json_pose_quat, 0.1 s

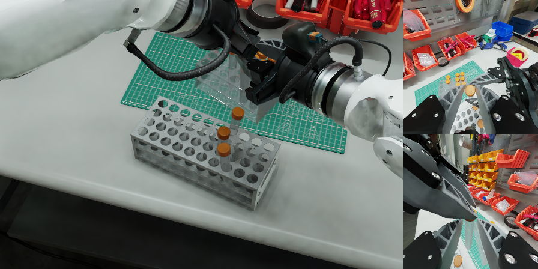R 561 48 236, 59 76 -28, 80 -60 4, 26. L 558 51 270, 55 -46 -69, -64 -77 0, 20. Camera 13 0 765, 58 13 -80, 21 -98 0
{"right": {"position": [0.561, 0.048, 0.236], "rotation": [0.254, -0.711, -0.368, -0.543], "gripper": 0.026}, "left": {"position": [0.558, 0.051, 0.270], "rotation": [0.132, 0.864, -0.316, 0.368], "gripper": 0.020}}

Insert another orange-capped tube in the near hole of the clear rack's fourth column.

{"right": {"position": [0.551, 0.035, 0.235], "rotation": [0.254, -0.712, -0.368, -0.542], "gripper": 0.027}, "left": {"position": [0.568, 0.056, 0.271], "rotation": [0.132, 0.864, -0.316, 0.369], "gripper": 0.014}}
